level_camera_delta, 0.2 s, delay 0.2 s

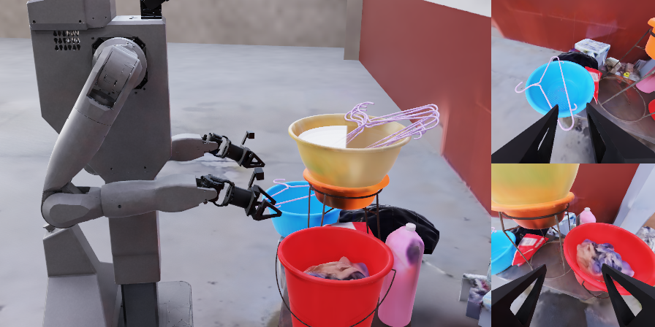R 90 713 1553, 93 35 13, 14 0 -99, 89. L 57 748 2050, 88 45 18, 24 -7 -97, 45. Camera 1090, 0 34 94, 100 0 0

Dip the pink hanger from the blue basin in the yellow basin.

R499501498 L531551512488491514501
